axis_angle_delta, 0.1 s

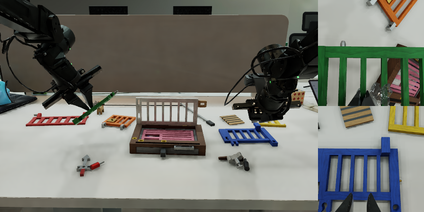R 456 -256 68, 65 -1 -76, 1 -100 2, 18. L 447 199 109, 30 -38 -87, 43 -76 48, 6. Camera -228 17 343, 95 0 -32, 0 -100 0

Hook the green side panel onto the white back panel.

right position: 0.0 0.0 0.0; gripper: 1.7
left position: -1.1 -2.3 1.2; rotation: -0.64 0.62 0.45 21.4; gripper: 0.0
